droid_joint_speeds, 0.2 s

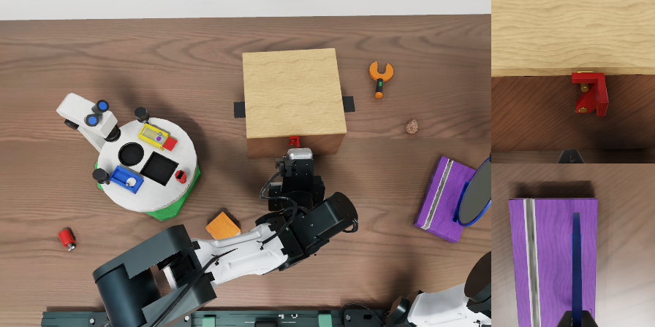R joints -33 97 85 -68 -1 -6, 289 -438 179, 16 -8 -98, -46 -89 0, 4. L joints -65 107 54 4 -56 -42, 306 -50 128, 91 4 -41, 4 -100 0, 0. Camera 19 23 914, 35 2 -94, 0 -100 -2

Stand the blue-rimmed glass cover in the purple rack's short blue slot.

[0.00, 0.00, -0.18, 0.18, 0.00, 0.00, 1.00, 0.00, 0.00, 0.00, 0.00, 0.00, 0.00, 1.00]
